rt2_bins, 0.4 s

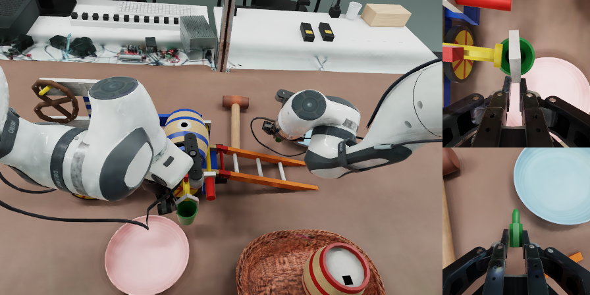R 534 -141 63, 51 -15 -85, -34 -94 -4, 20. L 250 205 132, 3 -21 -98, -99 -12 0, 10. Camera -107 182 745, 65 -14 -75, -9 -99 10

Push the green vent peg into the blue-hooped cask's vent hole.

0 129 165 133 168 162 125 255 146 128 129 127 128 128 254
